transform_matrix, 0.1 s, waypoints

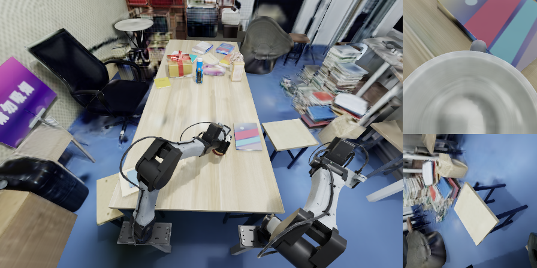R 234 -506 222, 41 -69 -59, -46 41 -79, 98. L 432 -88 87, 59 -50 -63, -63 -78 4, 78. Camera -113 34 802, 64 -1 -77, 2 -100 3
right matrix: -0.787 -0.461 0.409 0.234 -0.597 0.406 -0.692 -0.506 0.154 -0.789 -0.595 0.222; gripper: 0.098
left matrix: 0.509 -0.628 0.589 0.432 -0.376 -0.778 -0.504 -0.088 0.774 0.035 -0.632 0.087; gripper: 0.078

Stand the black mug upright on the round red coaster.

right matrix: -0.791 -0.458 0.405 0.234 -0.592 0.407 -0.696 -0.506 0.154 -0.790 -0.593 0.222
left matrix: 0.514 -0.596 0.617 0.435 -0.369 -0.803 -0.469 -0.084 0.774 0.013 -0.633 0.078; gripper: 0.038
